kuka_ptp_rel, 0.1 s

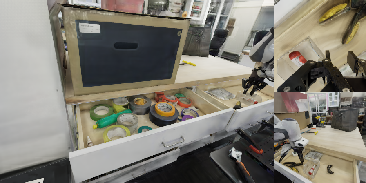R joints -28 24 -10 -132 11 155 -10, 408 -324 -54, 0 1 -100, 60 80 1, 37. Camera 33 704 313, 78 -41 -48, -42 -90 9

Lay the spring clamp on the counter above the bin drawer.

PTP_REL {A1 1.75, A2 -0.48, A3 -0.66, A4 -0.79, A5 0.39, A6 0.18, A7 4.71}
